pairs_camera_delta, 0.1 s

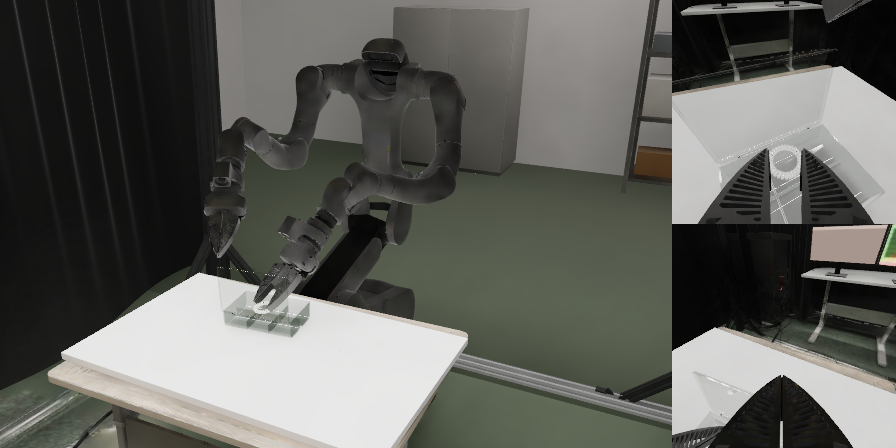R -271 62 1570, 0 79 -61, -100 0 0, 0. L -170 188 1642, -56 78 -28, -68 -25 69, 41. Camera 809, 0 -94 -34

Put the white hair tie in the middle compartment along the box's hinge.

R: position x=+0 y=+0 z=+0 | L: position x=-5 y=+11 z=+0 rotation rx=+2.1 ry=+0.8 rz=-2.1 grip=-7
